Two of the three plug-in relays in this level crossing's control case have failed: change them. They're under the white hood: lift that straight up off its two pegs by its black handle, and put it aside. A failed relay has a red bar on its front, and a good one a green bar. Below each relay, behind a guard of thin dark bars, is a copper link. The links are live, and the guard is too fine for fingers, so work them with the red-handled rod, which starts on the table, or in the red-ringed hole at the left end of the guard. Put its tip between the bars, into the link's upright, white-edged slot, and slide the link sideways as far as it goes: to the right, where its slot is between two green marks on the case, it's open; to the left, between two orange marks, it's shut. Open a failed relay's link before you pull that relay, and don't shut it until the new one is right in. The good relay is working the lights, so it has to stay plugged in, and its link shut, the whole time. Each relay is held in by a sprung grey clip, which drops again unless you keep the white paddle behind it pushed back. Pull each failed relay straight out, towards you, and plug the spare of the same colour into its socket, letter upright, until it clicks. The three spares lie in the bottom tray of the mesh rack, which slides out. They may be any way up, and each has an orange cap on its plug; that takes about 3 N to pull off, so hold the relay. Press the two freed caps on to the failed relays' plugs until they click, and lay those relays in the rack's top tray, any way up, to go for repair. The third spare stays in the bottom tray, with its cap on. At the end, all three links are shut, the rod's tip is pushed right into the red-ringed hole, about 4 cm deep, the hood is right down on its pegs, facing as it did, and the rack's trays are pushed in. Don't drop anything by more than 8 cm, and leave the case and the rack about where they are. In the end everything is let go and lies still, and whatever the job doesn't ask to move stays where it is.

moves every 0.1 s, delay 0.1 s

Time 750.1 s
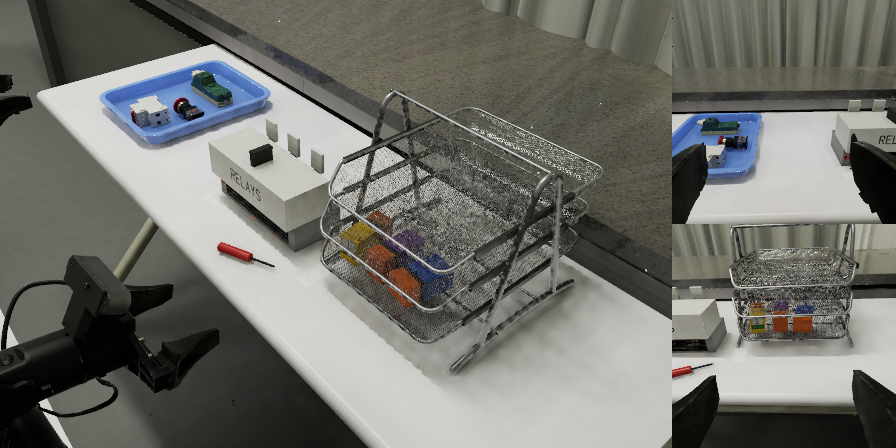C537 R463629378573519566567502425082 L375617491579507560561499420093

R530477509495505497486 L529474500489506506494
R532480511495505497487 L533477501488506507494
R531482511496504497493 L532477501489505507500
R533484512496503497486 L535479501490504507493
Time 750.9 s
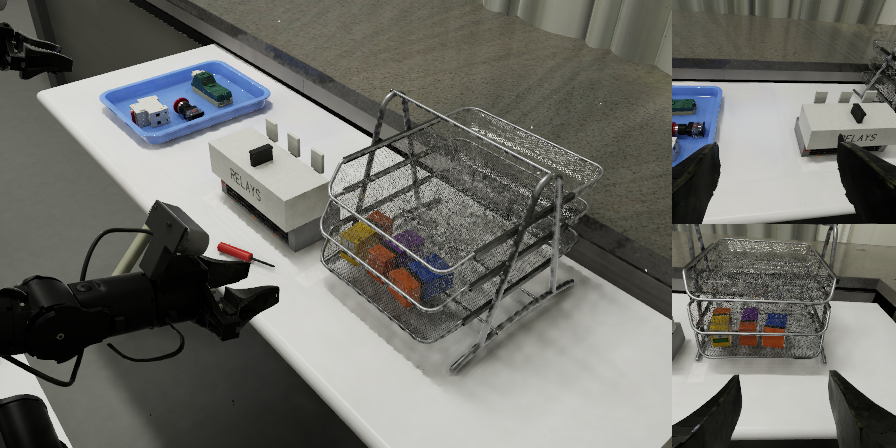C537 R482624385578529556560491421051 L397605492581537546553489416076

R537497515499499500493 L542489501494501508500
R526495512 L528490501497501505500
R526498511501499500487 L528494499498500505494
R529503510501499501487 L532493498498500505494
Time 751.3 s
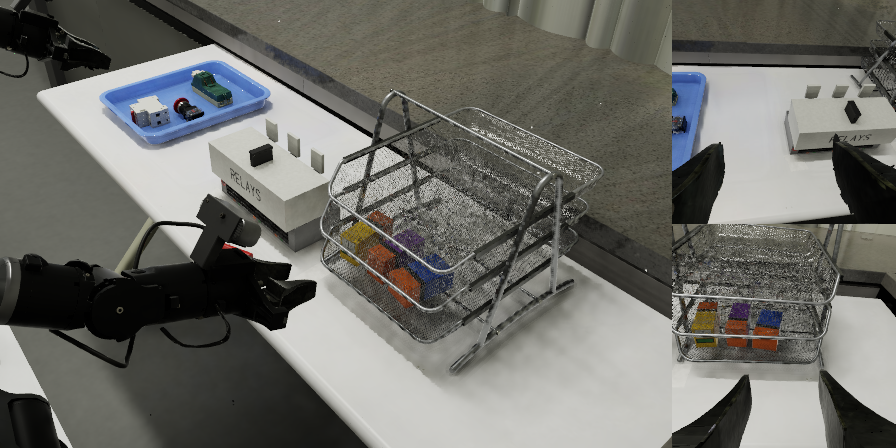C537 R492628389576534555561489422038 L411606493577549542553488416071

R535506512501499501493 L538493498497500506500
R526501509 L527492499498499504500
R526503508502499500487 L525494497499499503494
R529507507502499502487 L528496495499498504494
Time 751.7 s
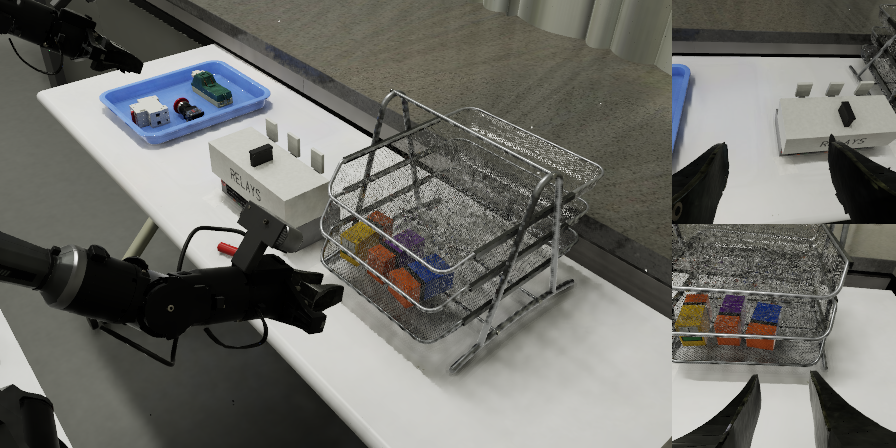C537 R501633392574539555563490423026 L423607492573556539554489416065

R533512508502499503493 L534497495499498505500
R525505506503499501500 L523493496500499503500
R523506505504499501491 L522494495501498502495
R524509504504499502491 L524495494502498502495
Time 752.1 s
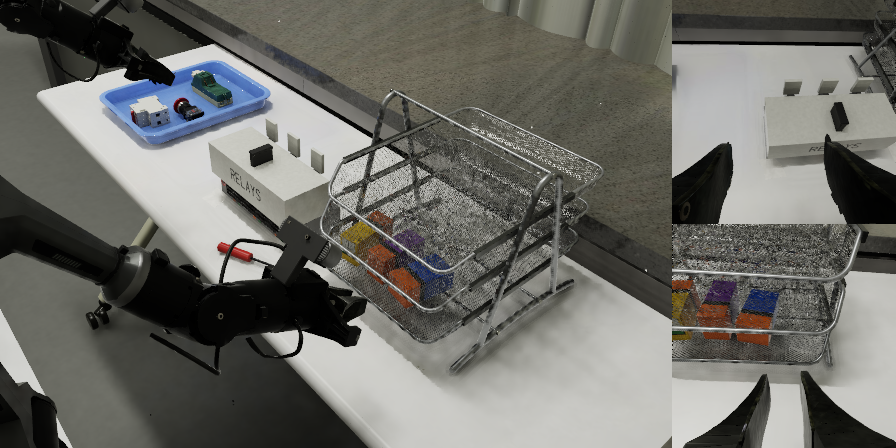C537 R509642395570544556565493425014 L434612490568563538555490417060

R527514504504499503500 L530497492501497503500
R521506503504500501500 L519493495502498502500
R517500502504500499494 L517493494502497502494
R515496501504500499494 L519494493503497502494
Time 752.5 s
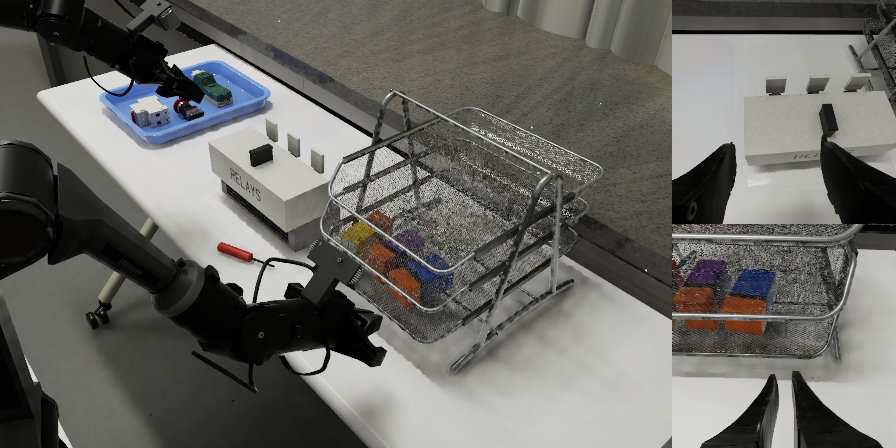C537 R514651396565549558567498426003 L446618487563568537557492418055

R516497500504500499500 L524496491503496502500
R513493500504501498500 L515491494503497501500
R510487500503501497500 L512489495503496500495
R508482500503501496500 L511487495504496499495
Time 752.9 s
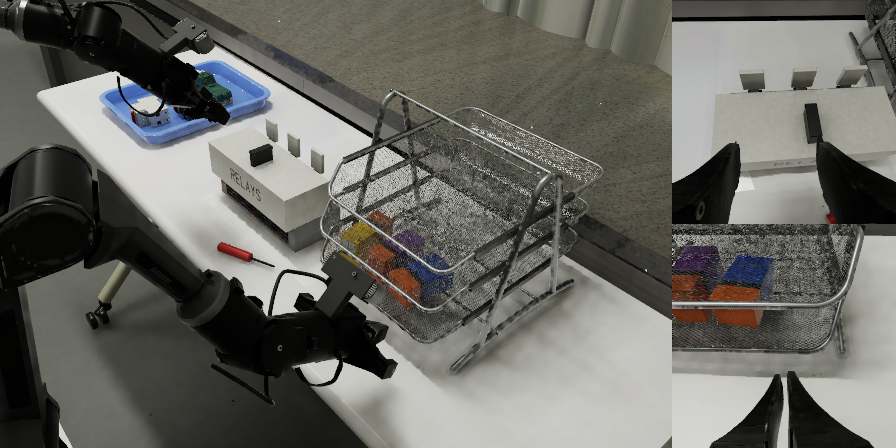C537 R517656396563551559568501427000 L455626484559572538558495419050

R508480499503501495500 L511486494504496499500
R507480498503502496500 L508485495505496499500
R507480498503502496500 L504481498504496499500
R507481499503502496500 L498474502504497497500
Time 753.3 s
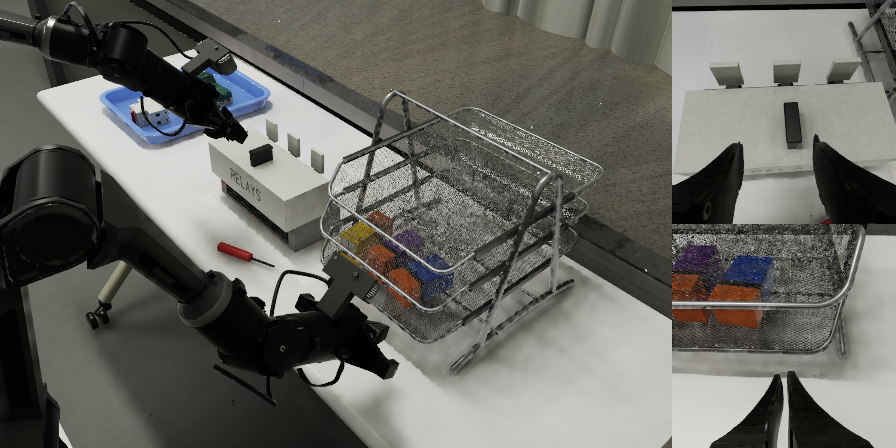C537 R517656396562551560569501427000 L462632480556573539560498420047

R507481499503502495500 L496471503504497497500
R507480498503502495500 L495470502504497497500
R507480498503502495500 L496470502505497497500
R507481498503502496500 L495471502505497497500
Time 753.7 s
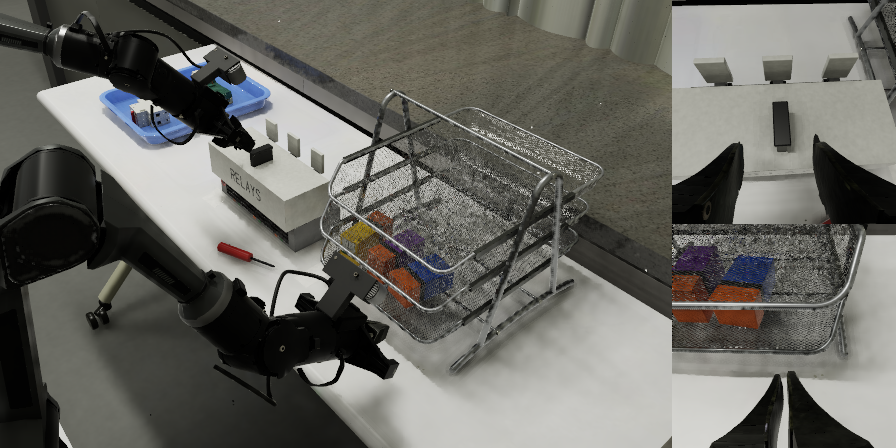C537 R517656397562551560569502427000 L464635479554574540560499420047

R507481498503502495500 L495470502505497497500
R507481498503502495500 L496469502504497497500
R507481498503502495500 L495468503504497496500
R507481498503502496500 L492466505504497496500
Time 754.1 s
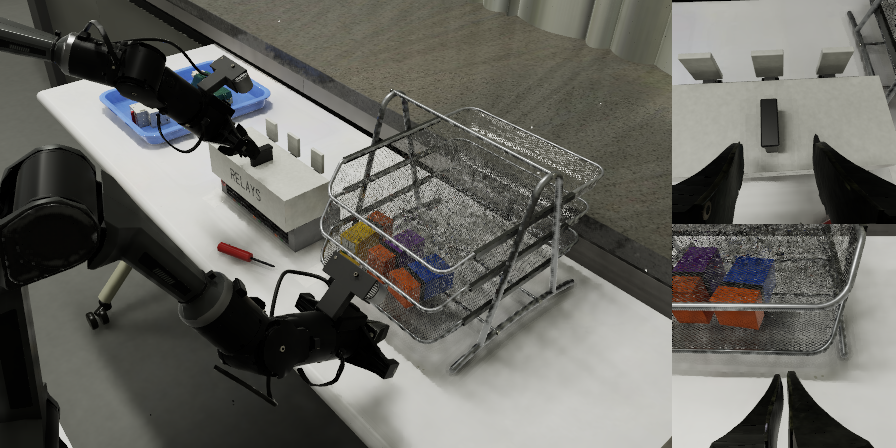C537 R517656397562550560569502427000 L466637477553574540560500420047

R507481498502502496500 L491464506504497496500
R507481498502502496500 L490463506505497496500
R507481498502502496500 L490462506505497496500
R507482498502502496500 L490462506505497496500
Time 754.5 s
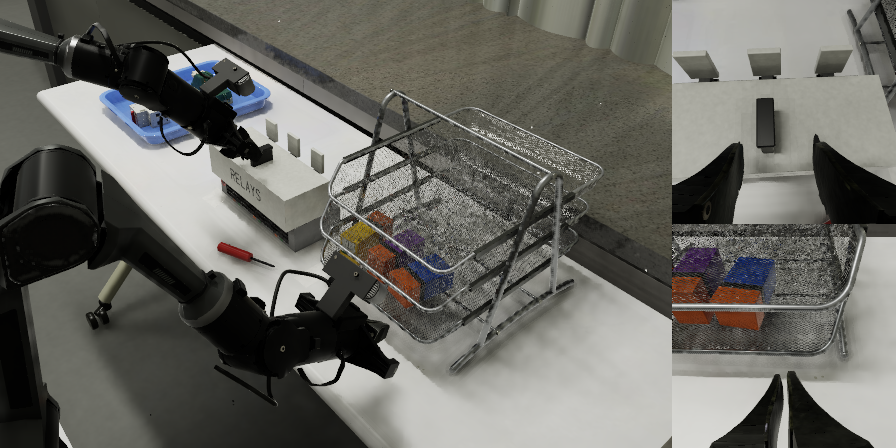C537 R517656397562550560569502428000 L467638477553574540561500420047

R507482497502502496500 L490462507504497496500
R507482497502502496500 L489463507504497496500
R507482497502503496500 L489463507504497496500
R507481498503503496500 L489463507504497496500
R507482498502502496500 L489463507504497496500
R507482498502502496500 L489463507504497496500
R507482498502502496500 L489463507504497496500
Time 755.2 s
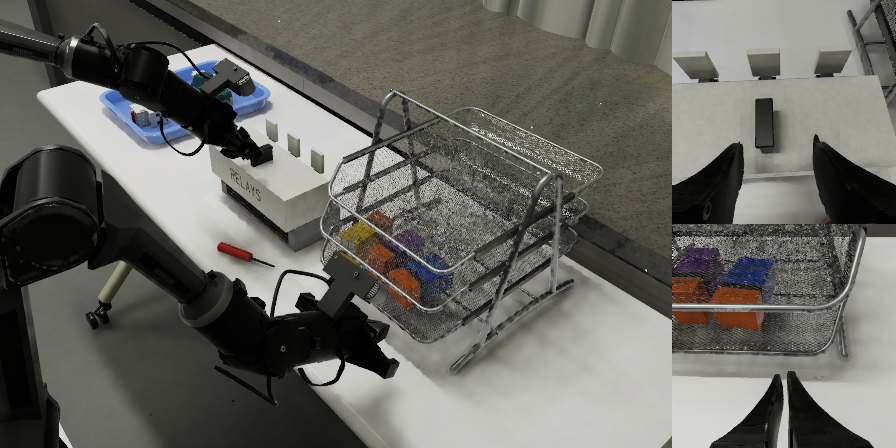C537 R517656397562550560569502428000 L467638477553574541561500421047

R507482498502502496500 L491465506504498496500
R507482498502502496500 L494470504503499496500
R506482498502502496500 L496481502501499497500
R506482498502502496500 L497489501
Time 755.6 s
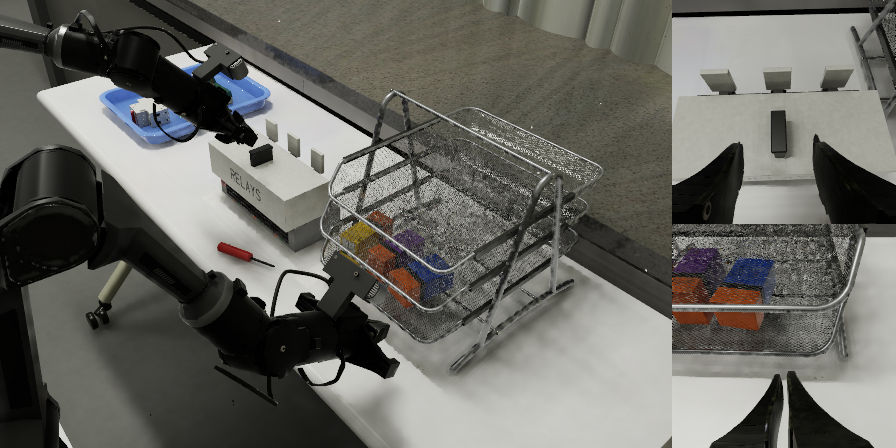C537 R517656397562550560569502428000 L465631478554572544562501422047

R506483497502502496500 L497490500
R506484498502502496500 L498490500
R505484498502502496500 L498490500
R505484498502502496500 L498490500
R505484498502502496500 L498491500
R505484498502502496500 L498491500
R505484498502502496500 L498492500
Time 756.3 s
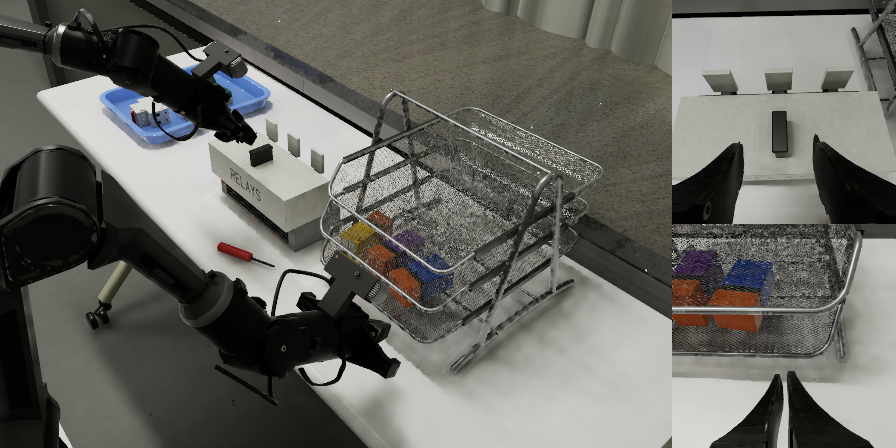C537 R517656397563550560569502427000 L465631478554572544563501422047

R505484498502502496500 L498493501
R505484499502502496500 L498493501
R504484499502501496500 L498493501
R504484499502501496500 L498494501
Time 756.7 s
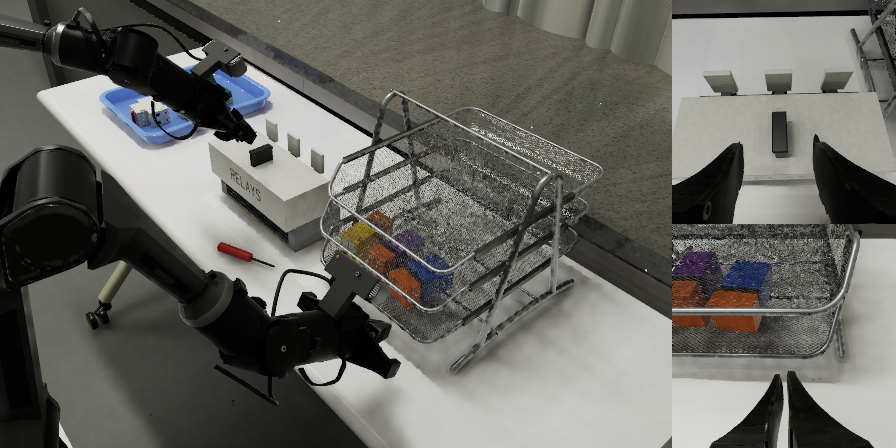C537 R518655396563550560568502427000 L465630478554572544563501422047

R504484499502501496500 L499494501
R504484499501501496500 L499495501
R504484499501501496500 L499497501
R504484499502501496500 L499497500
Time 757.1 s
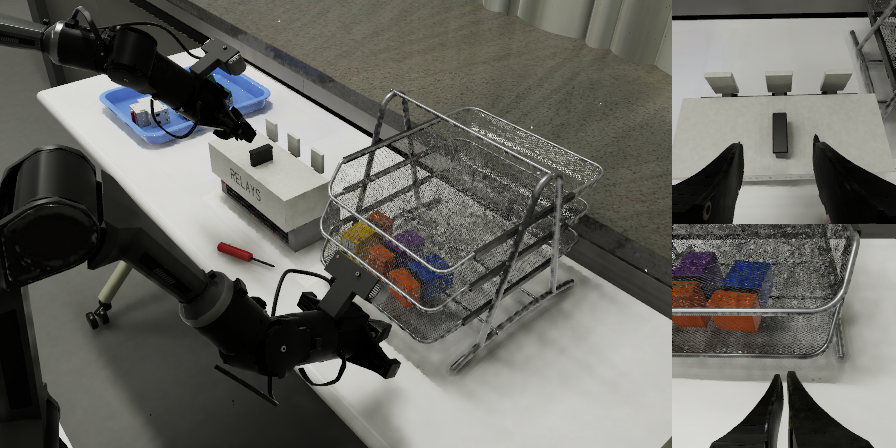C537 R518655396563550560568502427000 L465630478554572544563501422047

R504484499501501496500 L499496500
R504485499501501496500 L499496501
R504484499502501496500 L499496501
R504485499501501496500 L499496501
R504484499501501496500 L499496500
R504485499501501496500 L499497500
R504485499502501496500 L499497501
R504485499501501496500 L500498500
R504484499501501496500
R504485499501501496500
R504485499501501496500 L499498501
R504485499501501496500
R504485499502501496500
R504484499502501496500
R504487499501501497500
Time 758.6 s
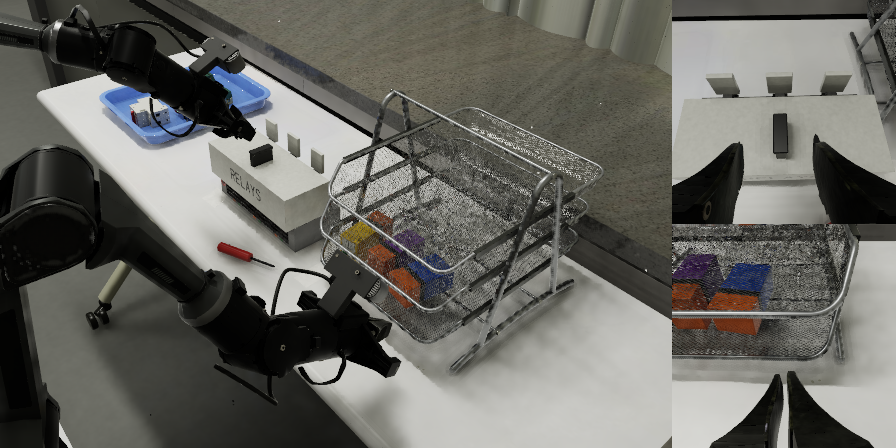C537 R518655396563549560568502427000 L465629478554571544563500422047

R504488499501501497500
R504489498501501497500
R503490498
R503490498
R503490498
R503490498
R503490499
R503490499
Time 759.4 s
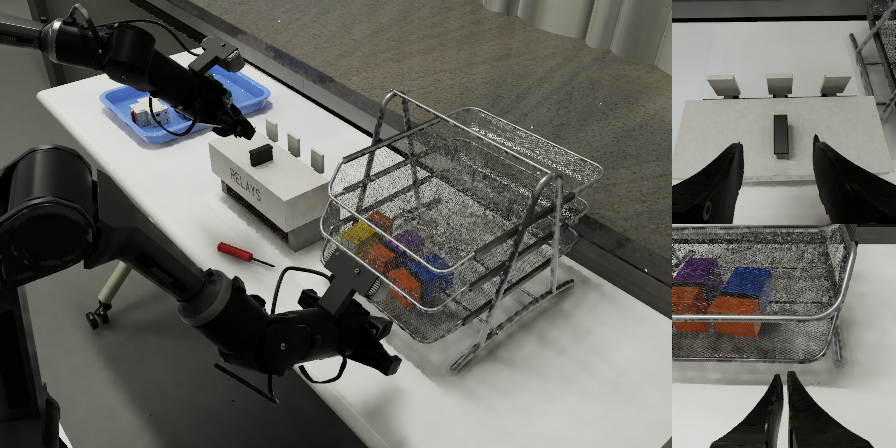C537 R518654397564548560568501427000 L464629478554571545563501422047

R503492499
R502493499
R502493499
R502495499
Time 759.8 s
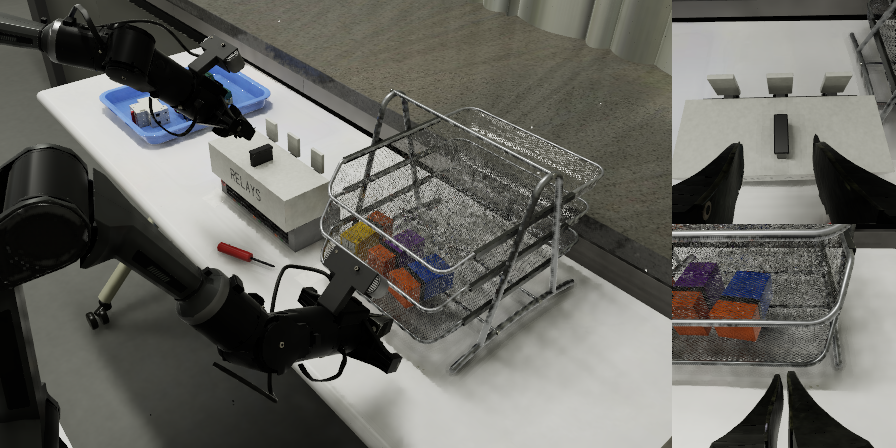C537 R518653397564547560568501427000 L464629478554571545563501422047

R502496499
R502496499
R510500506 L506510504
R518503514 L512521508501500499500
R524509521501501499500 L518531511
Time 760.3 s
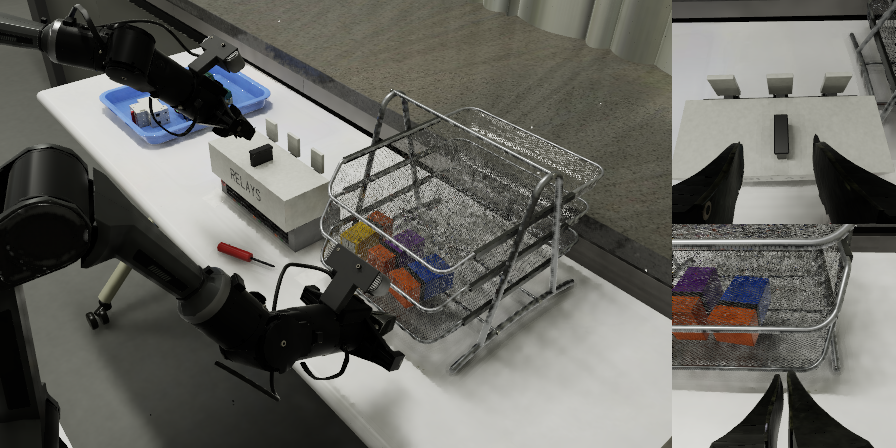C537 R520652397565546560568500426000 L465629479555571545563501422047

R526514525 L522540514
R519520518499501501500 L521537514500500499500
R512523511498501503500 L518529512
R505526504496501504500 L512515507
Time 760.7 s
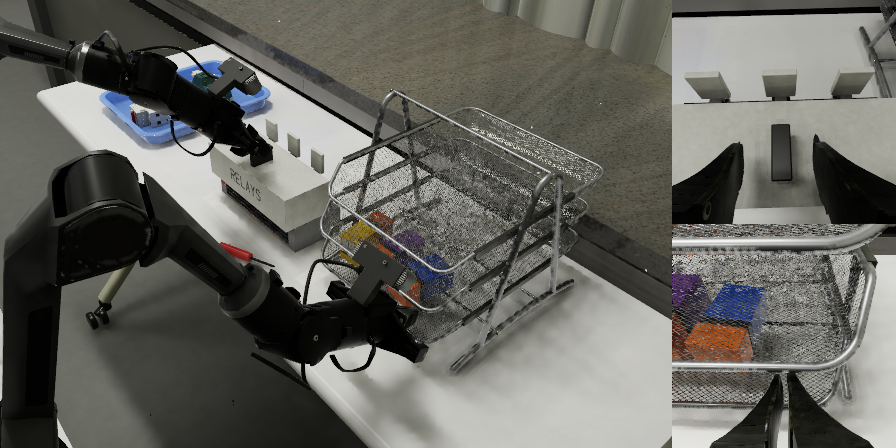C537 R527658404565547560567501426000 L470640483555570546563502422047

R502526502496501505500 L508506503
R500524501496501504500 L506500500
R499523500496501504500 L505499500
R497522499496500504500 L504499500499500499460
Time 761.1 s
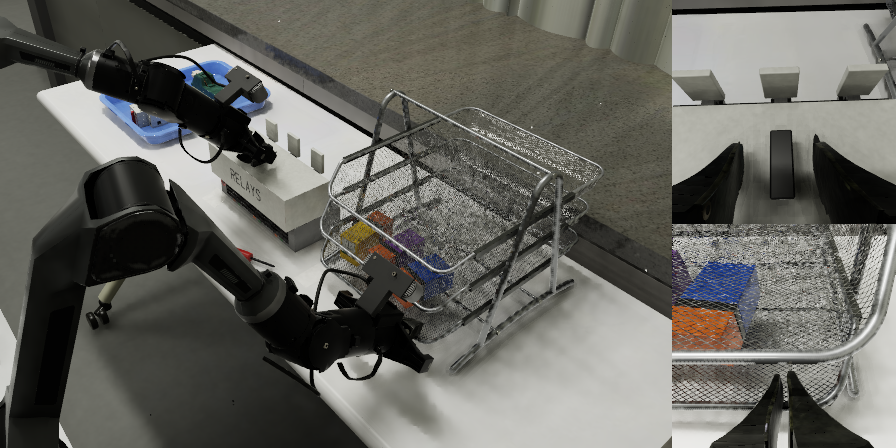C537 R529663405565549558566501425000 L472643484555570546563502422047

R494521497496500505500 L504500500499500499460
R492521496495500506500 L503500500499500499469
R491521496495500506500 L503501500499500499487
R491521496495500506500 L503501500499500499487
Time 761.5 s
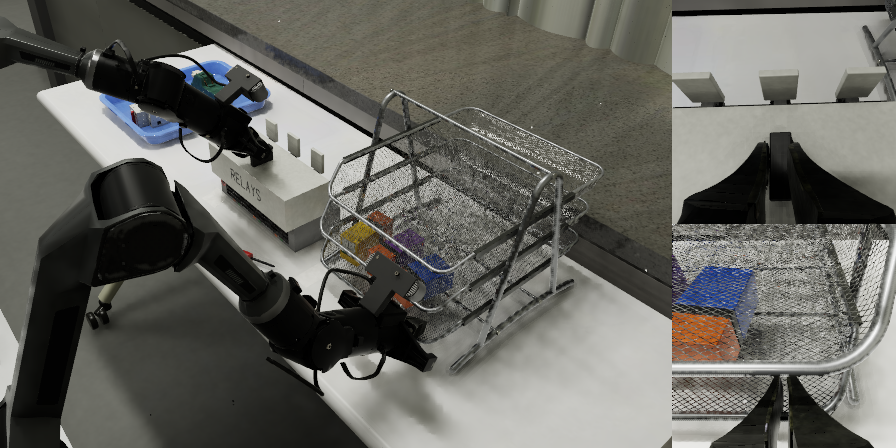C537 R531663406566548558566501425000 L472643485555570546563502422014

R491521496495500506500 L503501499499500499487
R482521487495500506500 L503501499
R472521479495500506500 L503501500
R462522470495500506500 L503501500
R457522465495500507500 L503501500
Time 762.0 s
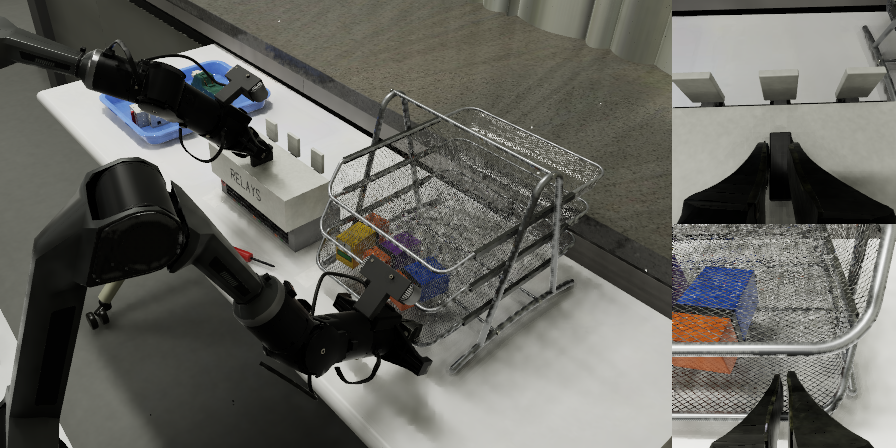C537 R528663403566548558566501425000 L472643485555570546563502422014

R465521472495500507500 L503501500
R465521471494500507500 L503490499
R461521468494500506500 L502479499
R466521473494500506500 L502479499
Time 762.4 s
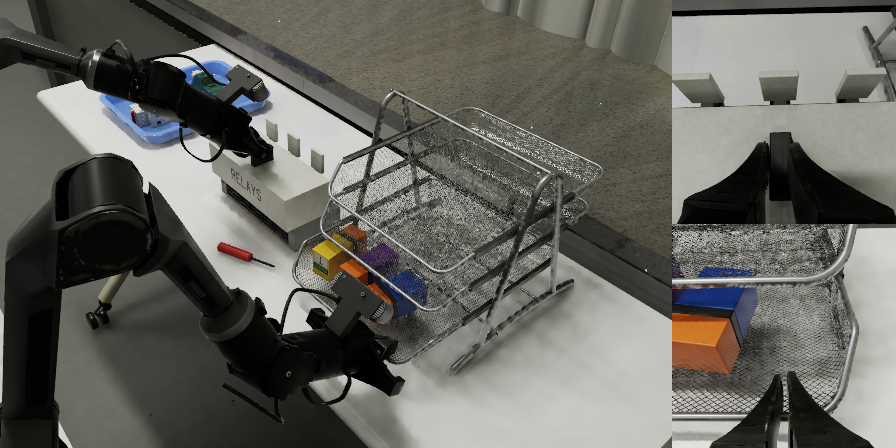C537 R519663396566548558566501425000 L472642485555570546563502422014

R465520471495500506500 L501469499
R462520469495500507500 L501460498
R467520473495499507500 L500464498
R468520476495499507500 L497459502500501497490
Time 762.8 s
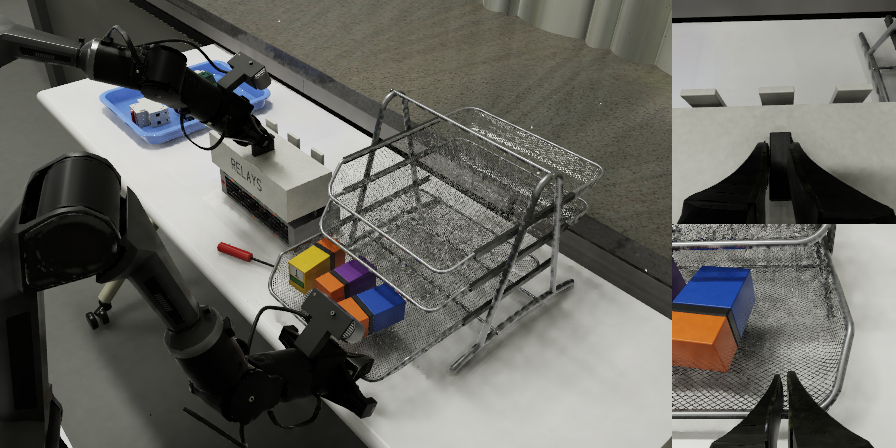C537 R511663388566548558565501424000 L473637484554571545563502422014

R468520476495499507500 L494453505500501497490
R473520480495500507500 L495460504500501496490
R479519487496500507500 L489462513500501496490
R484519493496499507500 L484466521500501496490
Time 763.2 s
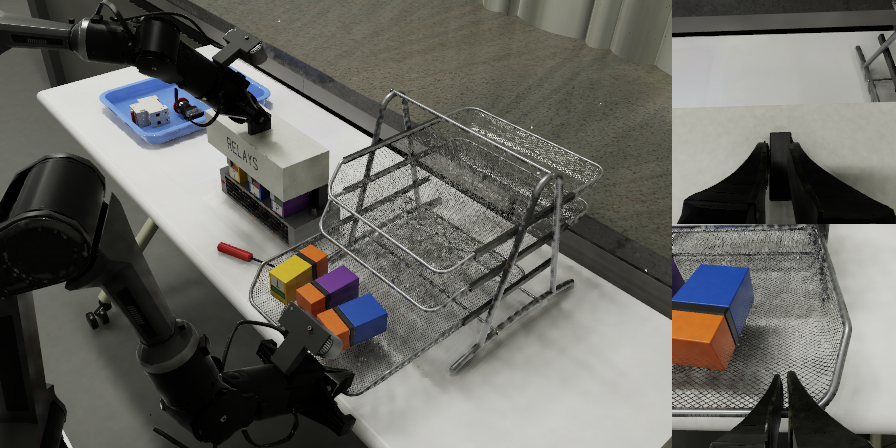C537 R505663383566549558566500425000 L472628486554571545562502422014

R486519494496499507500 L479467528
R488511495497500506500 L481469533500501497490
R490503496497500505500 L486471534500502496490
R491497497498500505500 L489472534500502496490
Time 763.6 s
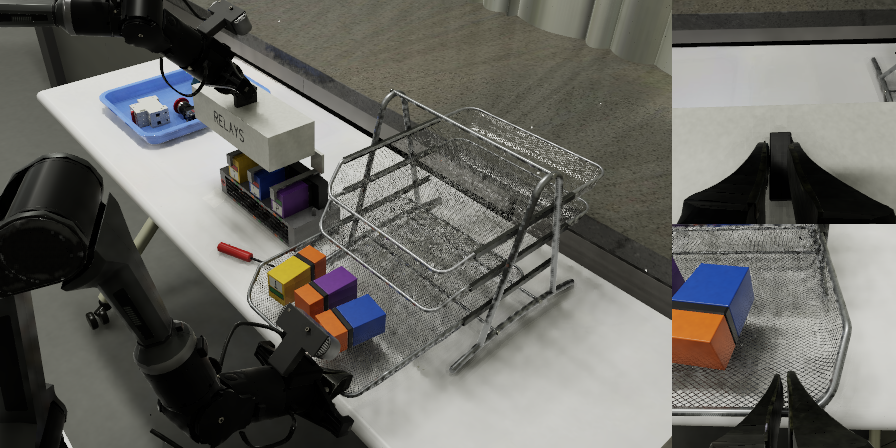C537 R505663382565549557566500425000 L465620497554571546563502423014

R494484501501499503514 L497476535500502496490
R498473505503499500505 L504478537500503495490
R501467506503499499500 L509480538501503494490
R501479504 L509488524500503495490
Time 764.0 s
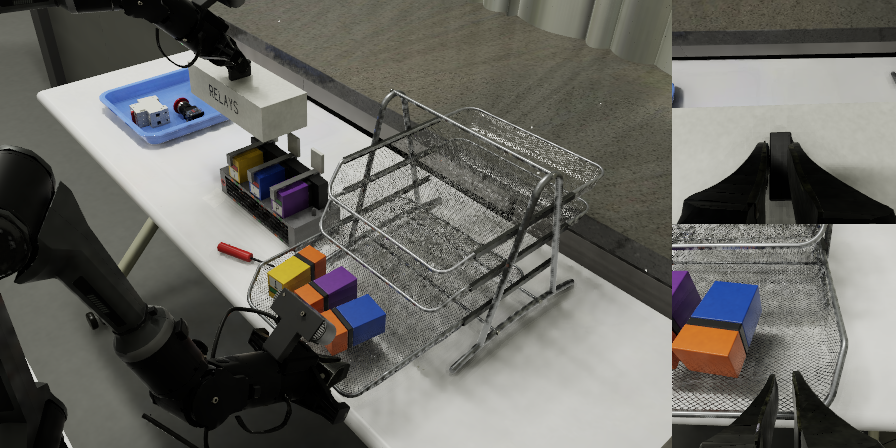C537 R504656383565549558567500426004 L462615510554571546563501423014

R492483509503496501509 L511491524500502495490
R484484515504493500509 L513488528500502495490
R480480520505491499505 L515485533500503494490
R474481524505488499513 L512485535500502494490
